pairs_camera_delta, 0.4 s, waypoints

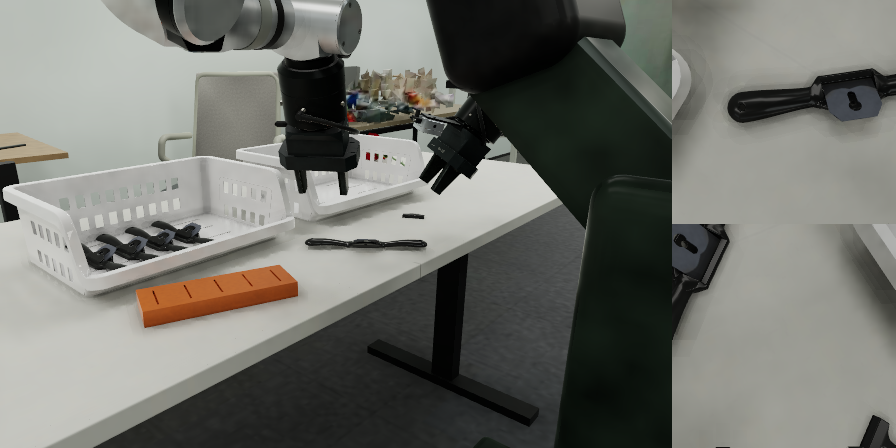R 180 -78 968, -59 77 24, -27 -46 84, 39. L -21 -60 797, 7 78 63, 98 5 -18, 52. Camera 307, 0 -95 -30

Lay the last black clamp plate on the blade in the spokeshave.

R: position x=-5 y=-25 z=+13 rotation rx=+1.8 ry=-8.7 rz=-8.4 grip=+1 | L: position x=+0 y=+0 z=-1 grip=-1
